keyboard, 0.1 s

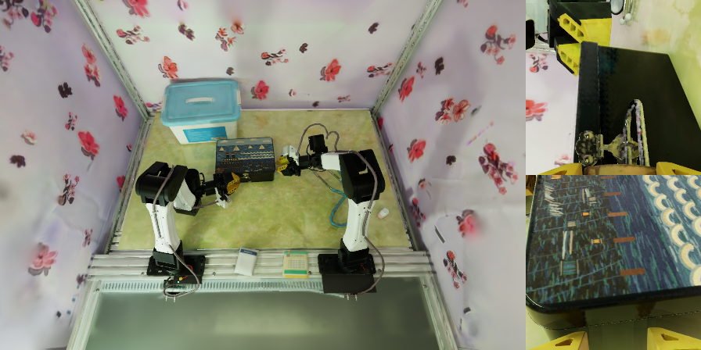R 65 883 550, -93 36 6, 5 -3 100, 23. L -103 882 477, 94 12 33, -6 98 -20, 29. Camera 950, 0 87 50, 100 0 0

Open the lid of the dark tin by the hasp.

R> a1 s1 x1 L> r3 j1 x10
